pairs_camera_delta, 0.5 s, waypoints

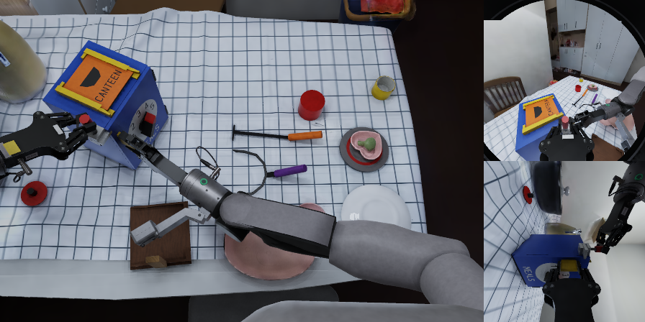R -215 -35 763, -81 -54 21, 0 -37 -93, 40. L -268 -65 673, 71 -40 57, 64 72 -29, 18. Camera 856, 0 -37 -93

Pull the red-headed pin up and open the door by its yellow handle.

R: position x=+0 y=+0 z=+0 grip=-3 | L: position x=+0 y=-5 z=-15 rotation rx=+0.2 ry=+0.1 rz=+0.1 grip=-3
